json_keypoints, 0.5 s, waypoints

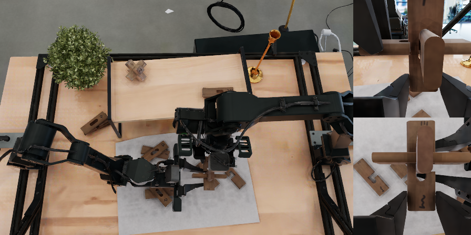R -38 -71 156, -29 8 -95, 2 100 8, 28. L -79 -60 112, -2 -100 -7, -100 2 -2, 28. Camera -201 26 926, 35 -2 -94, -2 -100 1
{"right": {"points": [-3.2, -80.8, 270.4, -39.0, -95.2, 154.2, -37.9, -47.5, 157.8]}, "left": {"points": [-77.0, 59.6, 120.3, -103.3, -59.5, 111.6, -55.5, -60.6, 112.4]}}

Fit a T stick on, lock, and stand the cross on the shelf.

{"right": {"points": [-11.9, -79.2, 270.3, -47.8, -79.4, 155.3, -47.2, -59.5, 156.9]}, "left": {"points": [-77.7, 59.5, 120.4, -89.0, -60.1, 112.0, -69.0, -60.4, 112.3]}}
